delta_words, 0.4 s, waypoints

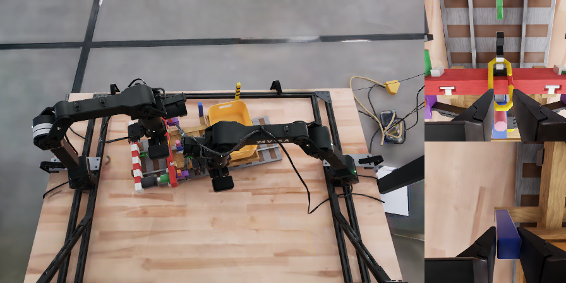R -1 882 313, -10 99 -2, -21 0 98, 16. L -182 847 403, 0 100 0, -21 0 98, 15. Camera 1017, -1 90 43, 100 1 0

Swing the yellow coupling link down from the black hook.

R left 10 up 1 near 2 tipleft 1 close 16 L right 0 tipaway 0 close 1
